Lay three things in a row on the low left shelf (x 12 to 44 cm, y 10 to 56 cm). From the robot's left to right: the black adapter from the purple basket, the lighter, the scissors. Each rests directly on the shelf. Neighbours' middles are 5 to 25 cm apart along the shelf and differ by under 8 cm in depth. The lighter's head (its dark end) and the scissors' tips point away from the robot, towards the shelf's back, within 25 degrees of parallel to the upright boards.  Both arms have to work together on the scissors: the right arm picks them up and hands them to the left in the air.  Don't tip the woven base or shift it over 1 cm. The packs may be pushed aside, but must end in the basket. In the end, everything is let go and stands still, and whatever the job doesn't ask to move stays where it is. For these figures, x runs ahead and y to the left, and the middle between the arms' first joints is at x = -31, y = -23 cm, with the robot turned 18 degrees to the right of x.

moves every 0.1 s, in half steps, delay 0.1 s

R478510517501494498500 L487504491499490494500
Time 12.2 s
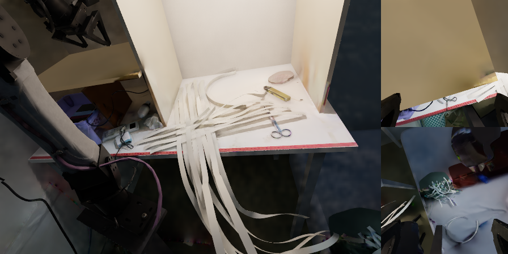C540 R630531290523588541589498455090 L426530388519588544591501458090

R454520535502488497500 L473510483498482489500
R436526549503482495500 L462512474497474486500
R454512535506490494500 L475500477501478487500
R461508535509494494500 L482492477506478487500
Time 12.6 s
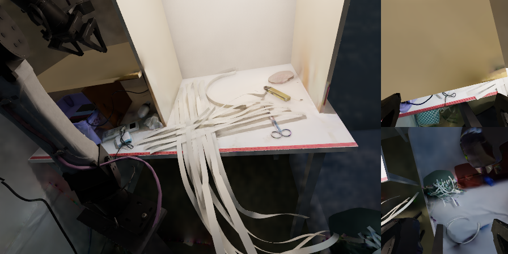C540 R620536296517589542594498466090 L420534386518589541595496468090

R458510540510494492500 L480490475507476485500
R443518549510488492500 L471496472505472482500
R459510538509494494500 L480494480505480484500
R464508538510496495500 L481496481505480484500
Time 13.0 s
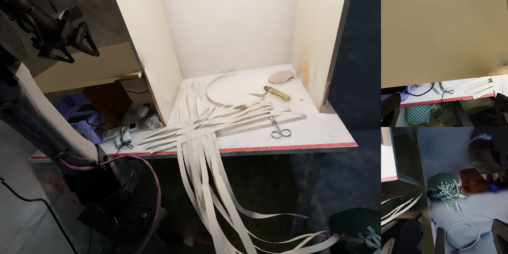C540 R611540301516588544596496474090 L415535382517588543598491480090

R460508544512494493500 L481496478504478483500
R443518552510488492500 L472498473505472482500
R461512539509494494500 L482494479504478486500
R463514543509494494500 L485496479505478484500
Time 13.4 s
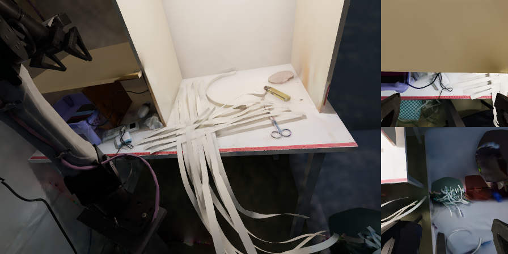C540 R603542307514586548598494482090 L410537378517588545599485493090

R459518550508494495500 L483496478504478483500
R442528558506488494500 L473500471503472481500
R458522544505492496500 L482496479504480486500
R460520544508494495500 L487498480504480483500
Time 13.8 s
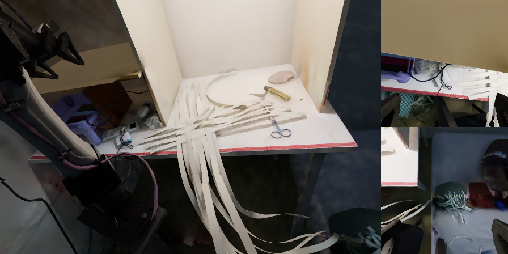C540 R595546314512586550599493489090 L405539375516587546598479506090

R456516548509492494500 L487498480504478483500
R440524557509488494500 L479502477503472481500
R457520546506492494500 L487498483504478486500
R459520545508492495500 L490500486504478486500
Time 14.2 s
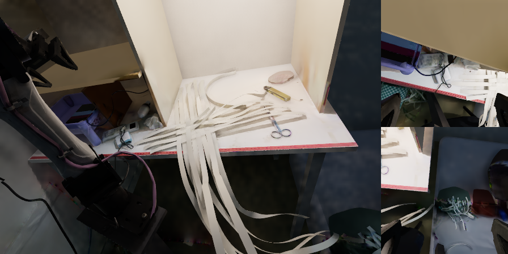C540 R586550320510584553600490497090 L400541372516587547595473518090

R454518549509492494500 L487500487505476484500
R440524557509486494500 L479504484505472482500
R455520545507492497500 L486498489504478486500
R458516547508492495500 L488502492504478486500
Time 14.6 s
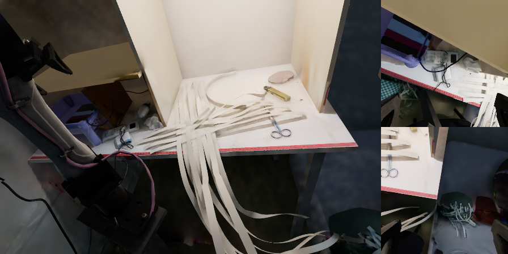C540 R578555326507584554599488505090 L396543369515586548590467530090

R453512551510490495500 L485508493504476483500
R435518561510484495500 L478516490503470481500
R451508552509488496500 L484508495502476485500
R454502558512488496500 L484512499502476485500
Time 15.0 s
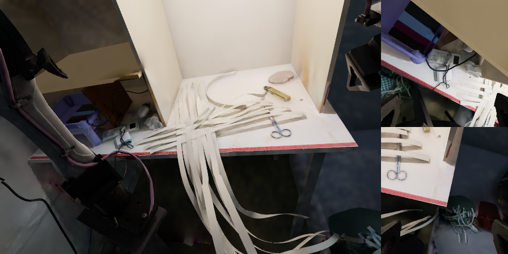C540 R570561332505584554598487511090 L393546367514586549583463541090

R454498565515486495500 L481516500502474482500
R441506574516480494500 L475526498501470479500
R454506558513484494500 L481520500502478482500
R459510561510484495500 L483522504502476482500
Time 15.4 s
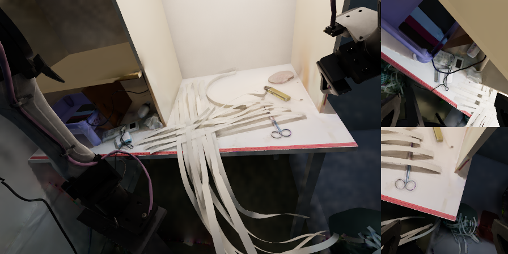C540 R563564339502582557597485519090 L390549366513585550575458551090

R460508570512484496500 L483522508502474482500
R454514584513480494500 L481530507501470479500
R460512562512484496500 L484522506501476484500
R462516563509484496484 L483522508501474484500
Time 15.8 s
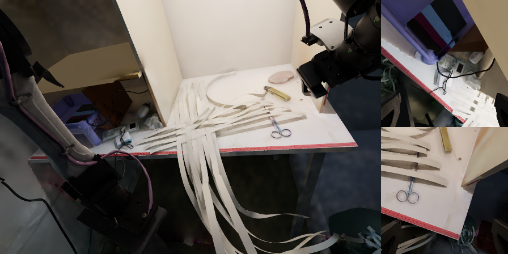C540 R559569349501581558595481525090 L387554367513585551566454560090

R465514570510486499484 L482522510502472485500
R461520587510484499492 L479532510500468481500
R470518566509488501500 L485526509501474484500
R478522564507488500488 L482524510501474484500
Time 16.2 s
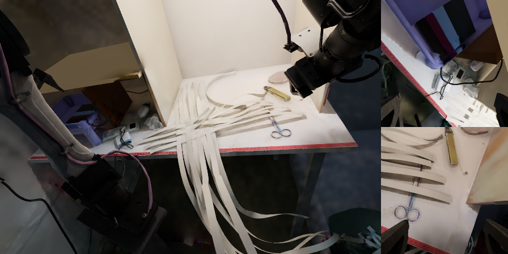C540 R555574358499580560593479529074 L385558368512585551555451568090

R484522570507488500488 L483524508501472484500
R482526591509486501493 L481530507500468481500
R489522569507488500500 L487524506501474484500
R497528564506490499488 L485528509501472484500
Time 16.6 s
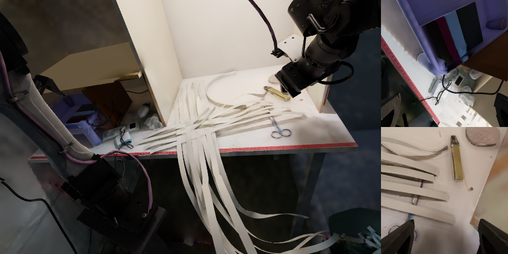C540 R552579368497579561591478534063 L383562369511585552543449574090

R496528569506488499488 L484534511501470484500
R494528584507488500494 L483544513499468483500
R496526566504490500500 L486536510500474486500
R500528552503490499488 L486530510500478488500
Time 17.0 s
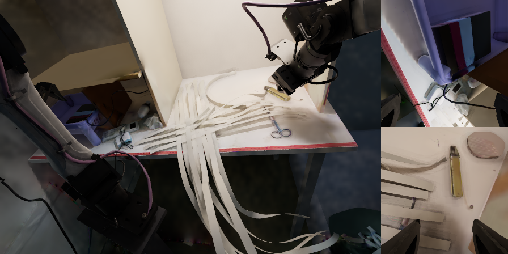C540 R552585378495578562590476537052 L381568370510585552529447580090

R498520544503490499488 L489526510501480491500
R495518544504490500493 L492528509499482490500
R498520537502492501500 L496528507499484490500
R501522529500494500500 L496522507498486492500
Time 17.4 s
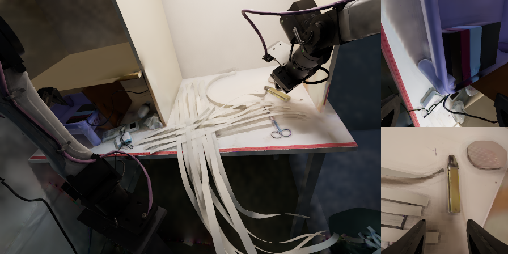C540 R552587384493577564588475539040 L380572371509584553520446582090

R500520526 L497518505500488493500
R500516522 L497516505499490494500
R502516520497494501500 L500516504499490494500
R502518520 L500516504497492493500
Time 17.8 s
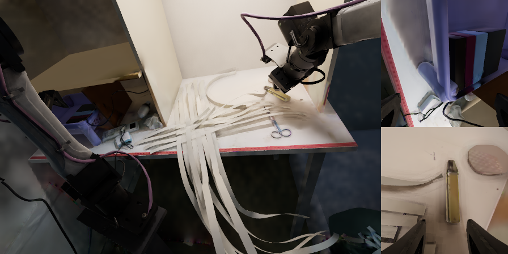C540 R551589387493577564588475541040 L379574371508584554515445582090

R503520518 L502518504497492493500
R504520512 L501514503496494495500
R501516506 L502510501498496496500
R501512503 L502506501
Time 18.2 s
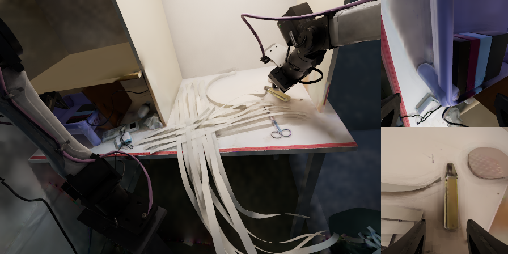C540 R551590389492577563587475542040 L379575372508584554512446583090

R500508504 L503506499
R501508506 L503506499
R501508506 L504506500
R501508503 L504506500
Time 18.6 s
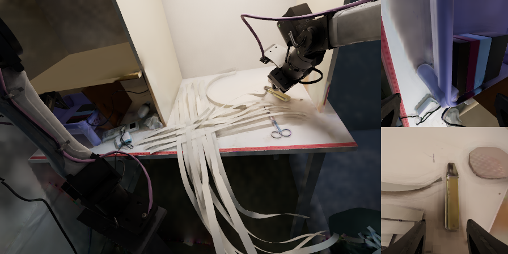C540 R551590390491577563587475542040 L379576372507584554511446583090

R503508499 L503506499
R500504500 L503504499
R500502500
hold
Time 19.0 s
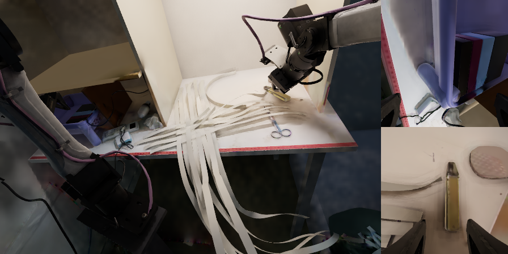C540 R552591390491578563587476543040 L379576372508584553511446584090

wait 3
L497514501502502501500
L497528501502502504500
L496542502504504505500
L492544505505504508500
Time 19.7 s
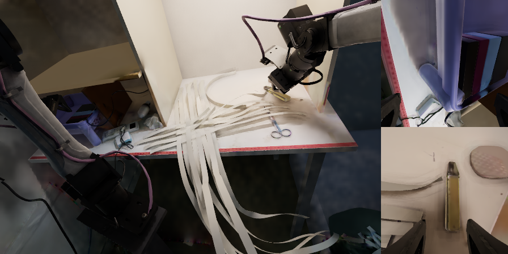C540 R552591390491578562587476543040 L380581371509585553510447584090

L488536507504504505500
L488528507502504504500
L490528505
L493536503502504501500
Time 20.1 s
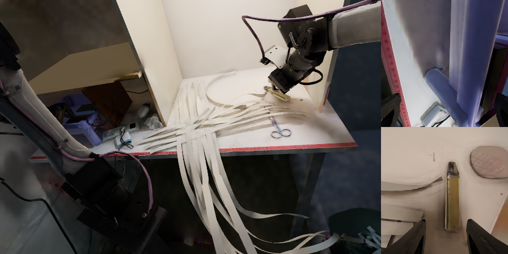C540 R552591390491578562587476543040 L379587372509585553511447584090

L492526502
L489520498
L473518494
L455518493493500500500
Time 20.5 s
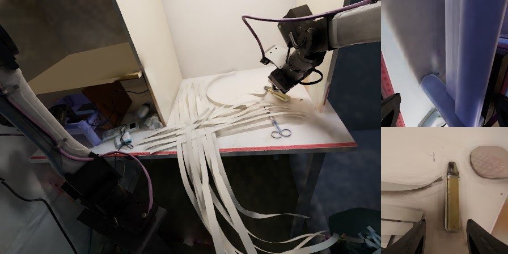C540 R552591390491578562587476543040 L379588374510582557513443581090

L436518492492500502500
L429516488490498501500
L431516482487498501500
L432516480487498501500
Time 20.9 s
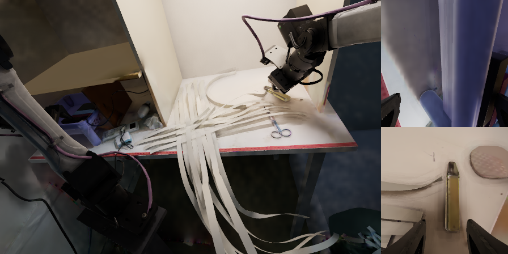C540 R552591390491578562587476543040 L369588377510581558513441580090

L435516480488498500500
L435516480488500500500
L435518480488500500500
L436518481488500500500
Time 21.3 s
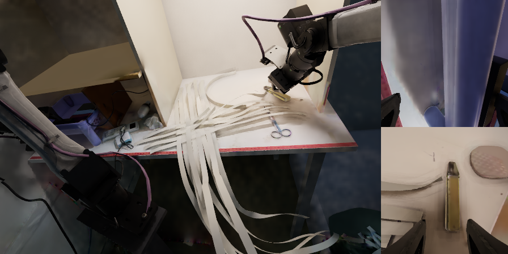C540 R552591390491578562587476543040 L358588377509581558513441580090

L455496485491500504500
L473476490493498507500
L493462488485492512500
L501450491477486514500
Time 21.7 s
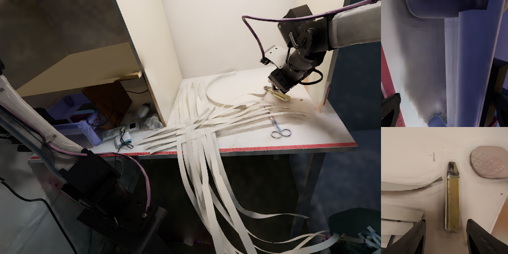C540 R552591390491578562587476543040 L353588377508582556513443581090

L505434492470480517500
L508424495470478517500
L503418495471476519500
L500418493471474519500
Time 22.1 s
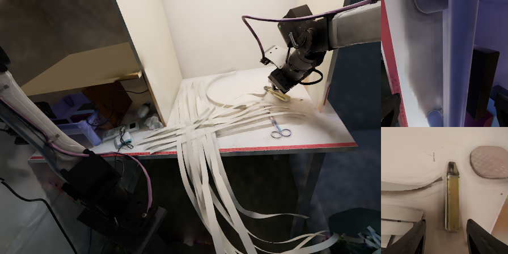C540 R552591390491578562587476543040 L356582378499590543511458590090

L498436489482440498500
L495452485495408478500
L495466482505382463500
L492468486511368457500
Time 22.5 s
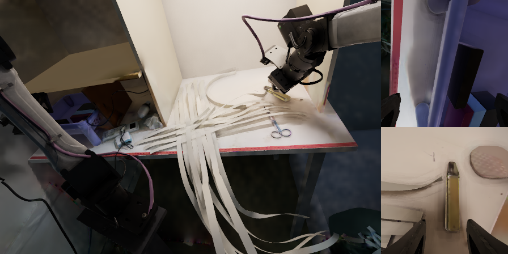C540 R552591390491578562587476543040 L357578378493594534479465591090

L491466492515362458500
L490464494516358456500
L498468511514386466500
L504472524512416477500
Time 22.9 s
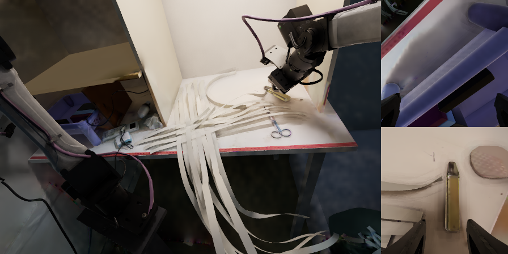C540 R552591390491578562587476543040 L357578378493594533422474558090

L505474529509440487500
L502474527508462495500
L498476522507472497500
L494478517506476499500
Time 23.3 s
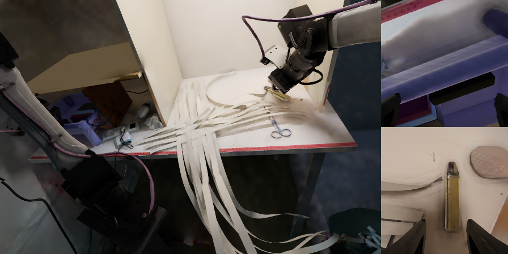C540 R552591390491578562587476543040 L359578381492594533410480538090

L496480521506480499500
L499482523506482499500
L499486523506484499500
L499488523506484499500
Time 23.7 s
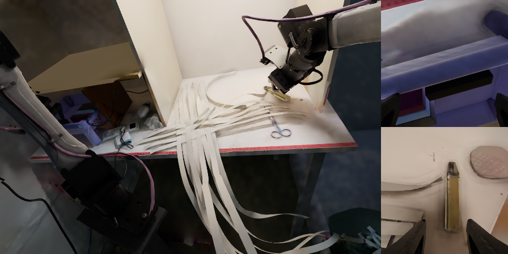C540 R552591390491578563587476543040 L360577384491594533407481530090

L497490519504486498500
L494490513503488499500
L493492507502492501500
L492490505
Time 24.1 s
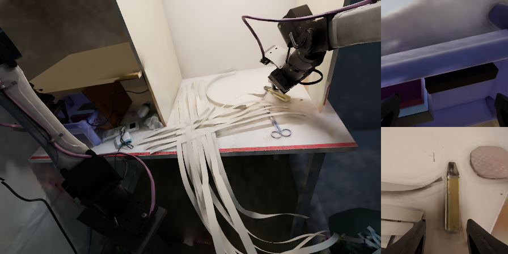C540 R552591390491577563587476543040 L361577386491594534405481525090

L491490504
L493492503
L493492503
L493492503
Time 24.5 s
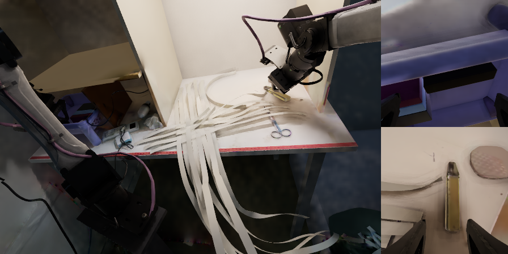C540 R552591390491577563587476543040 L360577386490594534405481524090

L494492501
L497496501
hold
hold
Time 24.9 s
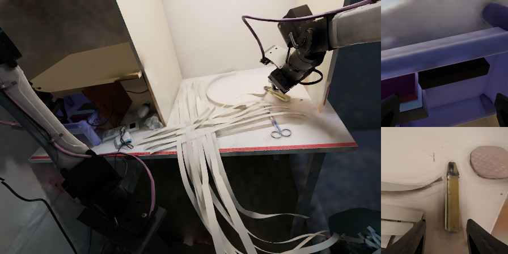C540 R552591390491577563587476543040 L359576387488593535405480523090

L504504498
L504502498
hold
hold
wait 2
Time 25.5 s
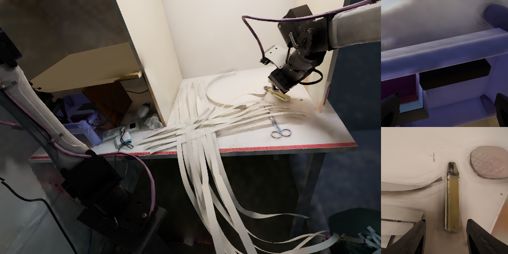C540 R552591390491577563587476543040 L360576387489593534405480523090

hold
R503506507502502501500 L496506500
R504510512502504504500 L493510500
R508516517502506504500 L493524500
R509522520501508506500 L494536501
R511524524500510507500 L494536501
R509516527502510508500 L497534498
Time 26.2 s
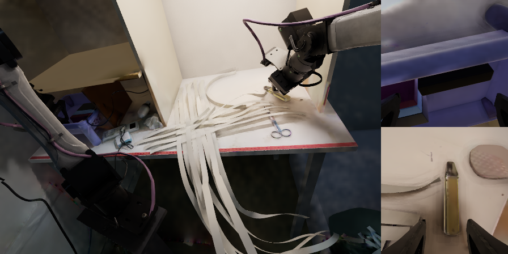C540 R553595391492577563588476541040 L359579387489594534405481524090

R508508529504510509500 L491524499
R507506526504510509500 L487516501502498501500
R506508525504510509500 L485510502
R506512525504510509500 L482506503502496501500
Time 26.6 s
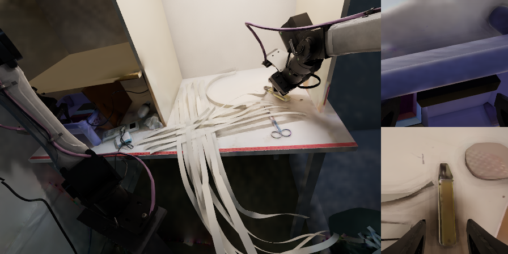C540 R554596395492576564590478537040 L359582387490594533405481524090

R504520517500508507500 L476502504501496498500
R504526509498506506500 L472500503
R501520506497504505500 L475500498
R501518506 L483506494498496492500
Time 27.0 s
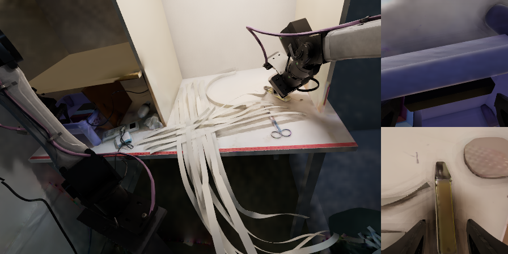C540 R554600396493577564591480535040 L356582389489594534404481522090

R500518504 L488508492497496486500
R501518503498502503500 L489510495497496482500
R501518503 L494510494499496483500
R501526498 L500510493498496480500
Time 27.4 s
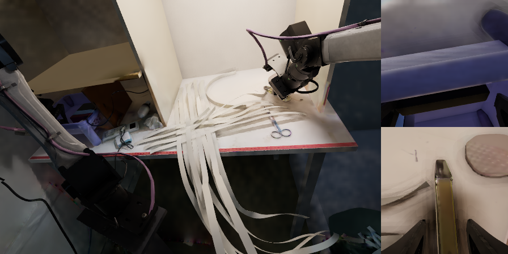C540 R554602396492577563591480535040 L354583389494595531403487521090

R501528498496502502500 L502510494498496477500
R501526498 L500508496498498477500
R501524498496502502500 L504506493499498483500
R501522498496502502500 L509502489499498487500
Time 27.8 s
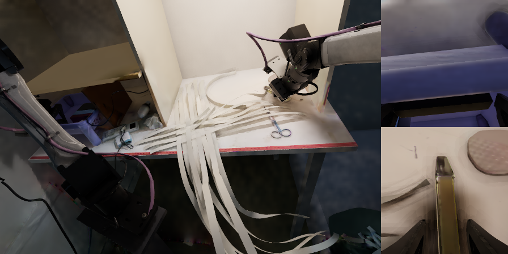C540 R554603396493577563591480535040 L352584389501595530402494520090

R502520497496502502500 L511498490501498491500
R501516498 L507498493502498494500
R501514498 L503496495
R501512498 L503496495
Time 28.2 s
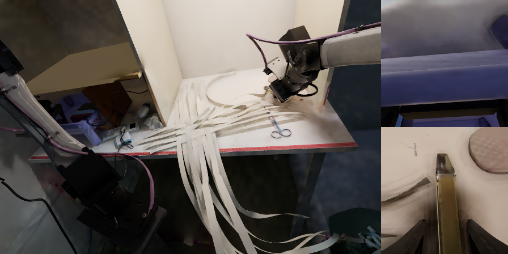C540 R554604396493578563591480535040 L353585389502596529402496520090

R500508500 L502496494
R501508498 L500498496
R501508498 L500498496
R501508498
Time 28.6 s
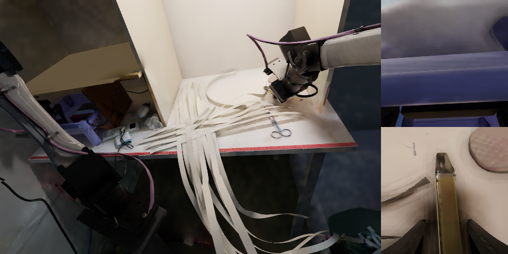C540 R555604396492577563592481534040 L353585388504595530402498519090

R501508498
R500508496
R502508494
R502508494
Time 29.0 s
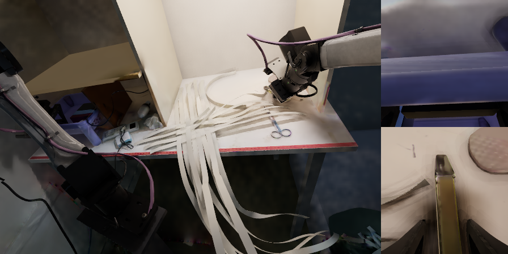C540 R554604397492577563592481534040 L354585388504595530402498519090

R502508494
R502508494
R502508494
R502508494
R502506494
R502508494
R502506494
R502506494
R502506494
R502506494
R502506494
R502506494
R502506494496500500460 L500498500500500500473
R502506494496500500460 L500498500500500500473
R501502498498500499481 L500498500500500500482
R501502498498500499481 L499498502500500500482
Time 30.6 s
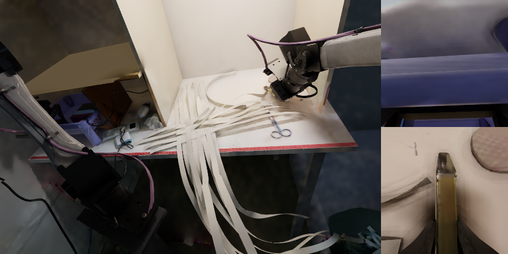C540 R554605396491577563592482535020 L354585388504595530402498519081

R501502498498500499481 L499498502500500500482
hold
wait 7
L496498502
R501502498 L496498502
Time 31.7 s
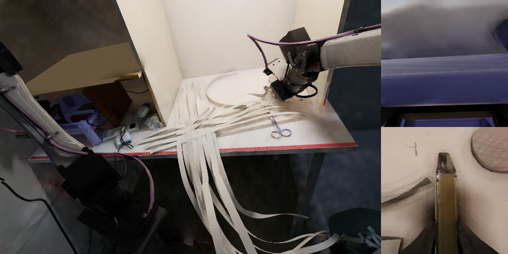C540 R554605396491577563592482535020 L354584388505595530402499519081

L496500502
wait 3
R500478500503500499490 L496482502504500505490
R497456501506500502490 L495464504506500509490
R496416502515500502490 L495430504512500515490
R496376502521500504490 L494398506518500523490
R486338496526502507490 L493368488508512531490
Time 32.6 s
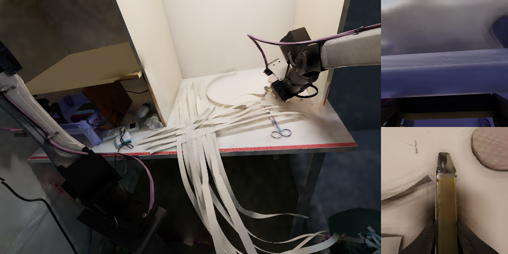C540 R555605394491579561592483535020 L354579388501594533402495519081

R484342511531502508490 L497400486503512525490
R482346529535502508490 L499444487498510515490
R483358541537502509490 L506490487495506504490
R473336531540502511490 L507468474485516512490
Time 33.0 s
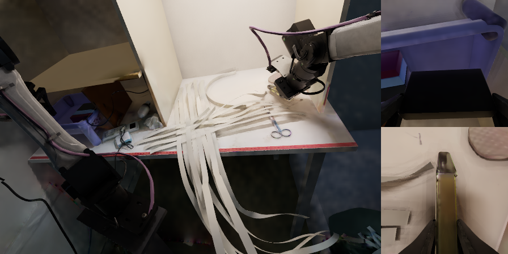C540 R556600390492580560592483535020 L353565387492593536404484521081

R473340531540502511490 L505468477488514511490
R475340532540502511490 L502468485491512511490
R474346540540502511490 L504482490495508508490
R477364540538502510490 L507490493497506505490
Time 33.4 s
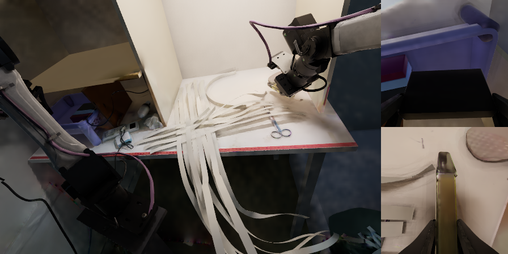C540 R555596389492579561592483535020 L353563385491594532405482526081

R472362522535504520490 L506468475492512512490
R466352505533506530490 L508444458488518519490
R469356508532504528490 L508448462491516518490
R466356505531504534490 L506436454489518521490
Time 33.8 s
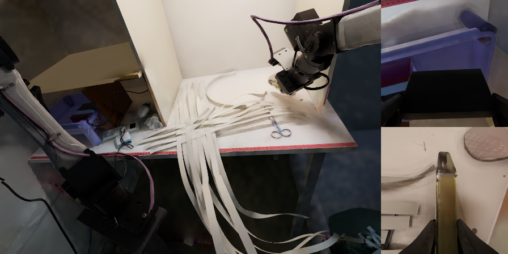C540 R555591386490579561594487532020 L354558382488595529408479532081

R468374517531502529490 L501458465492514516490
R464384489524504537490 L500460467485518519490
R460378474523506543490 L502456471482522524490
R459376471524504541490 L502456475482522524490
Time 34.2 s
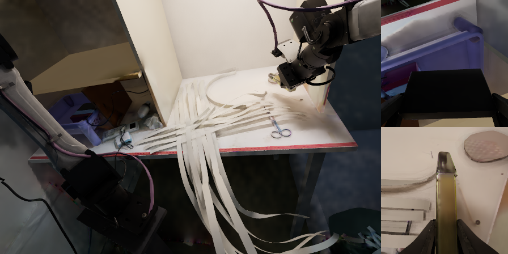C540 R553588380485578561596497527019 L354552377483595526412474540081

R453358473527504548490 L504450479482524529490
R449352472529506552490 L509450487480528532490
R453368477525504547490 L505460492482526529490
R451366473523506550490 L507460497478528531490
